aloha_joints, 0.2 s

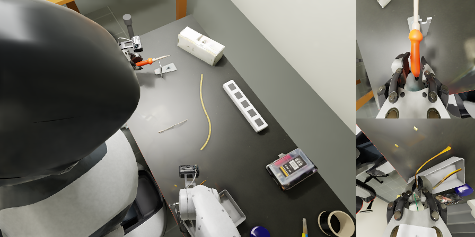R joints -145 39 125 -138 -5 18 51, 230 -192 96, 4 6 -100, 89 -45 1, 4. L joints 117 -60 -125 -114 50 -31 -50, 325 455 89, 64 -13 -75, -28 -96 -7, 24. Camera 161 -199 970, 19 34 -92, 87 -50 0
[2.042, -1.055, -2.176, -1.989, 0.868, -0.546, -0.870, 0.20, -2.536, 0.675, 2.175, -2.403, -0.080, 0.318, 0.898, 0.03]

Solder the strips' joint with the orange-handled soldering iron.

[2.011, -0.967, -2.172, -1.961, 0.802, -0.551, -0.977, 0.00, -2.620, 0.807, 2.275, -2.351, -0.012, 0.360, 0.886, 0.00]
